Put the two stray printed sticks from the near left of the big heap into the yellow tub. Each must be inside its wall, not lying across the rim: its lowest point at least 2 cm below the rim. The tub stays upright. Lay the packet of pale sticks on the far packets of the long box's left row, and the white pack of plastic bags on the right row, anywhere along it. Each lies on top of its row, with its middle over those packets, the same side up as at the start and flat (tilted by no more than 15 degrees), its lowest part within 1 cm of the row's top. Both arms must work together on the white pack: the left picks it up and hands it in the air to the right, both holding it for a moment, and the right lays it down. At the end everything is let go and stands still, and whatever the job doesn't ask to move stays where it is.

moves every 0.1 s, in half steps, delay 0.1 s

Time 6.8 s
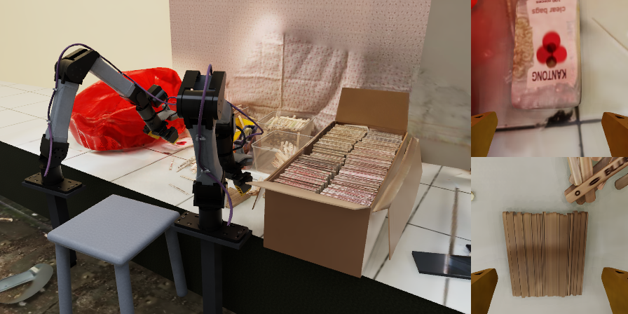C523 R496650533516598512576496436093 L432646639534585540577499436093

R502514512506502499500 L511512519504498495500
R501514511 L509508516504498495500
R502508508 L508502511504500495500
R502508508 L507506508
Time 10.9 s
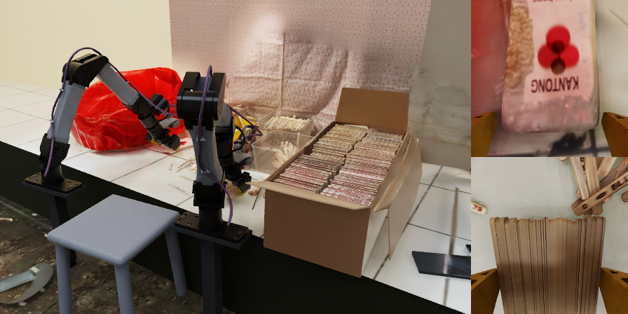C523 R497645539518595524576502435084 L433653641536584542577499436093

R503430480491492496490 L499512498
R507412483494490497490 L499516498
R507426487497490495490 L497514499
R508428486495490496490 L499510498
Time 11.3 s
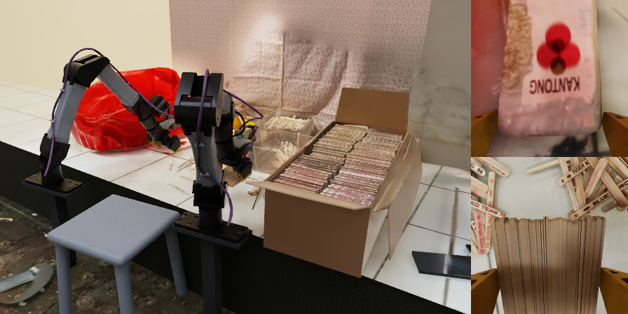C523 R498634540519595526578501437068 L433655642536584542577499436093

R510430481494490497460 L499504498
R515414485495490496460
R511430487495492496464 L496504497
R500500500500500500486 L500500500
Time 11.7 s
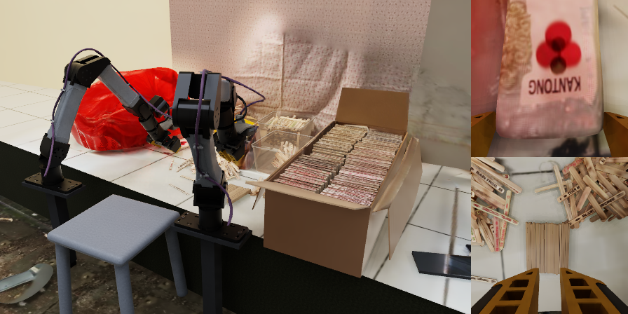C523 R500622541521594528579501439000 L433655642536583542577499436093

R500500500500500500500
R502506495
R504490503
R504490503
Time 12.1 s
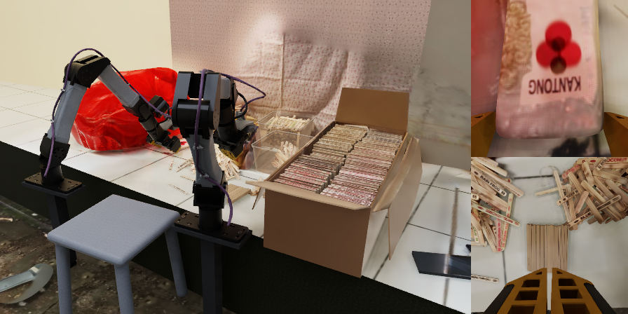C523 R500624540521594527579500439000 L433655642536583542577499436093

R499508503496502500540
R496524505490502499540
R492540507486502499540
R492548507483504498540
R493554504483506498540
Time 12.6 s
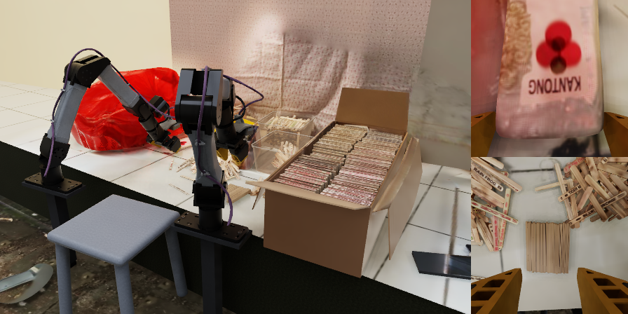C523 R498628541521596520579496439066 L433655642536583542577499436093

R495556503482506496527
R498554501487506498511
R500548500492506498500
R501540497495504498500
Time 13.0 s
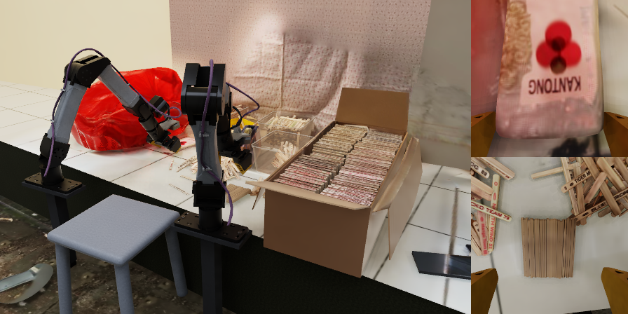C523 R497636542522597512578490438093 L433655642536583542577499436093

R500526500
R502524499
R501524497
R502528495
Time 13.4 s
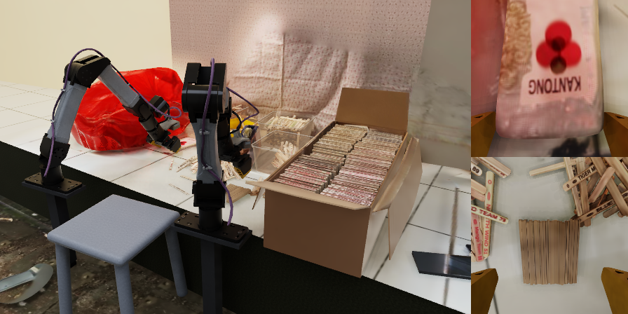C523 R497639542523597512577490437093 L433655642536584542577499436093

R501528493
R502528495
R500526496
R500520496
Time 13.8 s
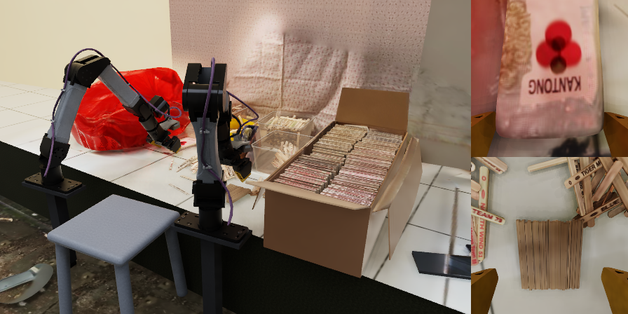C523 R497642542523597512577490437093 L433655642536584542577499436093

R502514495
R501510493
R501510490
R501510490
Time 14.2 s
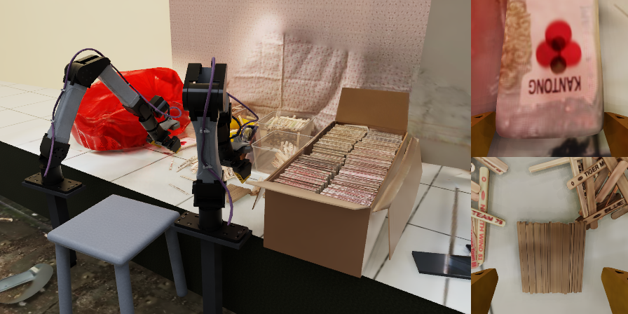C523 R497642543523597513577490437093 L433655642536584542577499436093

R501510490
R501510490
R501510490
R501510490
R500508491
R501506493
R500502496
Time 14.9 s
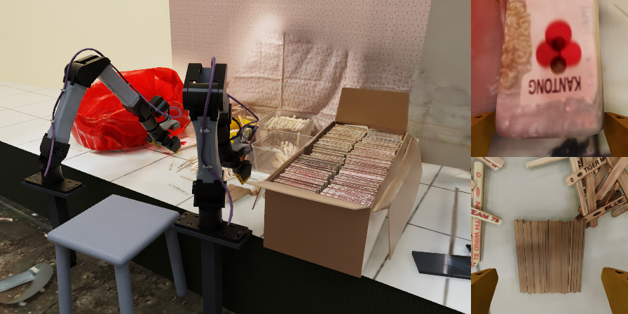C523 R497643542523597511577489437093 L433655642536584542577499436093

R501502497
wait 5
R500516496
R502530495501502502500
R502532495
R502524504
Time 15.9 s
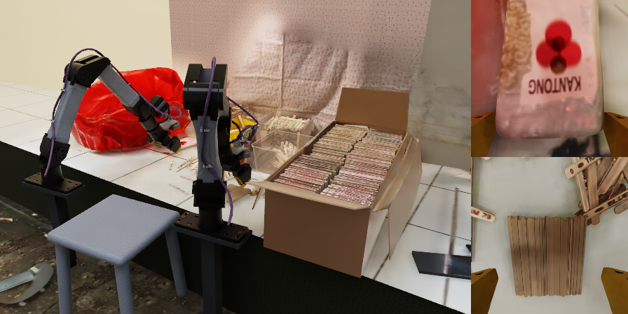C523 R497648540523597509577487438093 L433655642536584542577499436093

R501518511505500502500
R501510511505500502500
R501512506
R501512506
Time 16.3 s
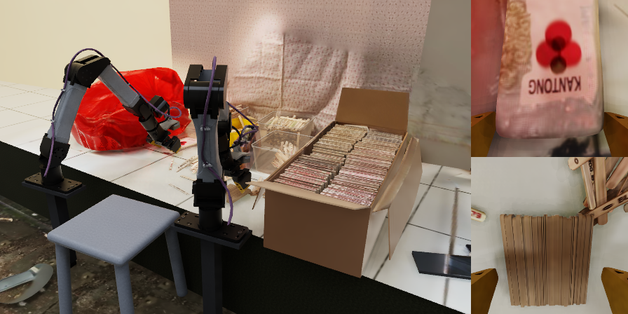C523 R497650540523597510577488438093 L433655642536584542577499436093

R502514504
R502514504
R503514505
R501512506
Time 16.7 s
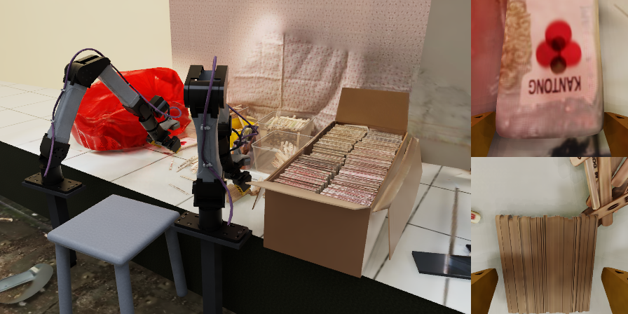C523 R497652540523597510577488437093 L433655642536584542577499436093

R500508504
R500504504
R500500504
hold
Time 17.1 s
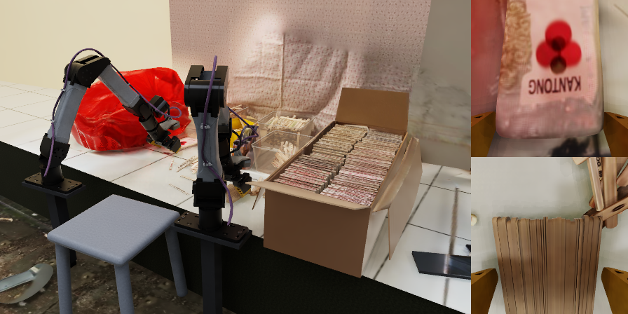C523 R497653540523597511577489437093 L433655642536584542577499436093

hold
hold
R501506502
R501510502
R498510501
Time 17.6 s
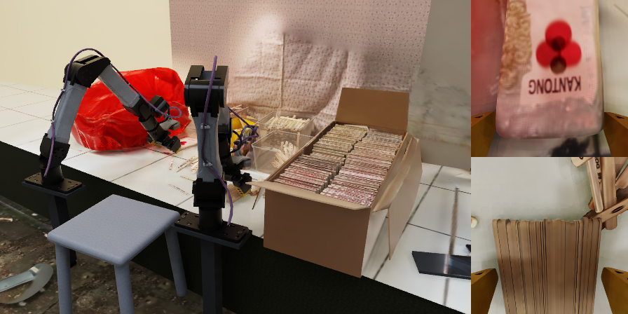C523 R498654540523597511576489436093 L433655642536584542577499436093

R496506502
R496502502
R496502502
R496502502
R496502502
R496502502
R496502502
R496502502501498502460
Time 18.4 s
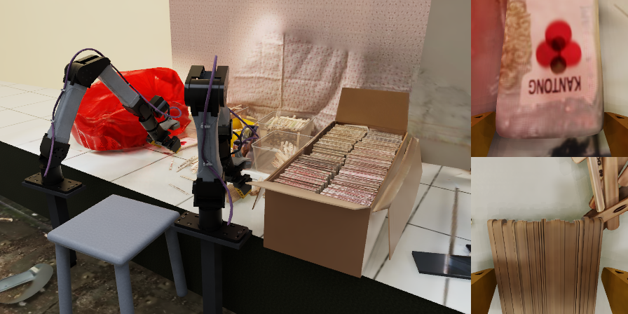C523 R498655540523597511576489436093 L433655642536584542577499436093

R496502502501498502460
R496502502501498502460
R498502501501498502460
R498502501501498502460
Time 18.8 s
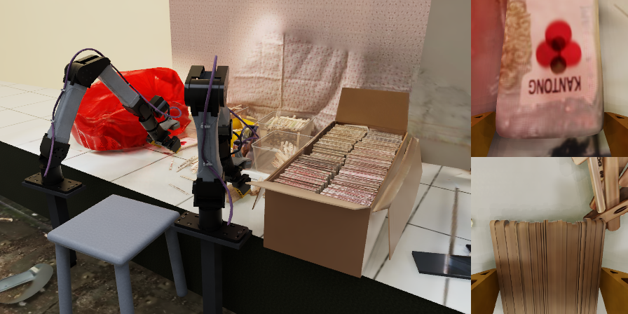C523 R498655541523597511576489436084 L433655642536584542577499436093

R498454501505496502490
R498408501509492500490
R501362506513490500490
R504336507513488500490
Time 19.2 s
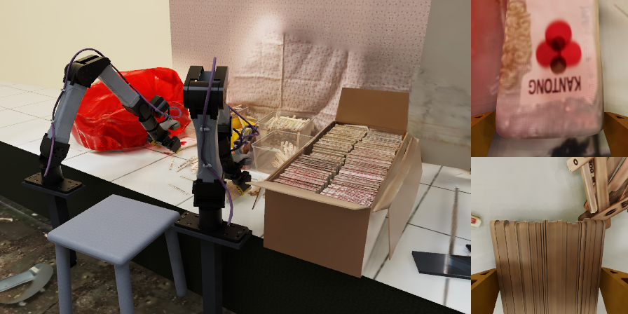C523 R498646542524596517577492437084 L433655642536584542577499436093

R507338496508488498490
R507350480500486500490
R506354474498486501490
R506352474500486500490
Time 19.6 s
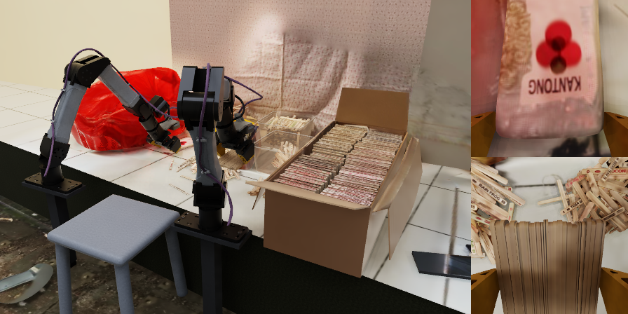C523 R501621545525593526579495439084 L433655642536584542577499436093

R516352475504484500490
R525354475506482499490
R553370471504484500490
R570386473501484502490
